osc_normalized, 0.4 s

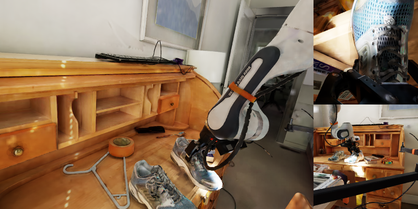R 550 -189 74, 35 -9 -93, 39 92 6, 83. Camera 362 466 456, 50 -83 -26, -84 -54 10

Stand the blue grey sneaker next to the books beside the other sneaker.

[0.002, -0.002, -0.002, 0.000, 0.000, 0.000, -1.00]
